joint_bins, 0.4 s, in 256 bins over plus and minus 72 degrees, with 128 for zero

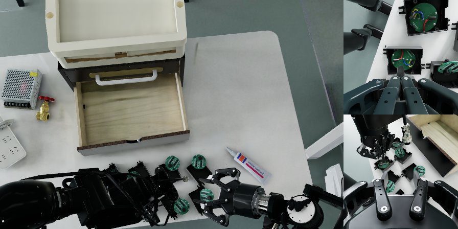R joints 30 -56 20 110 48 -7 -14, 281 -112 151, 30 74 -61, 92 -38 -1, 52. L joints -82 -3 24 -78 67 -44 15, 266 33 50, -2 -5 -100, 91 41 -4, 0. Camera 193 -29 1048, 32 -3 -95, -10 -100 0

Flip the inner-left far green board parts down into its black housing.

128 128 128 128 128 128 128 152 127 127 131 153 152 128 91 39
